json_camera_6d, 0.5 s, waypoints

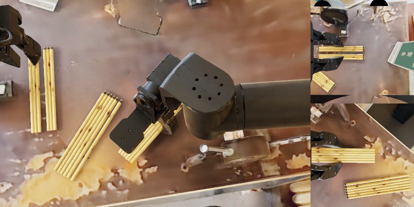R 5 39 849, 1 31 95, -77 -61 20, 46. L -298 -102 819, 1 30 95, 99 -13 4, 31. Camera 857, -1 -30 -95
{"right": {"position": [0.005, 0.039, 0.849], "rotation": [-0.638, 0.735, -0.230, -0.770, -0.605, 0.202], "gripper": 0.046}, "left": {"position": [-0.298, -0.102, 0.819], "rotation": [-0.133, -0.945, 0.299, 0.991, -0.128, 0.035], "gripper": 0.031}}

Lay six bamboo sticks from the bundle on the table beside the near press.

{"right": {"position": [0.084, 0.000, 0.860], "rotation": [-0.729, 0.652, -0.208, -0.685, -0.692, 0.228], "gripper": 0.040}, "left": {"position": [-0.298, -0.102, 0.819], "rotation": [-0.134, -0.944, 0.301, 0.991, -0.129, 0.035], "gripper": 0.031}}
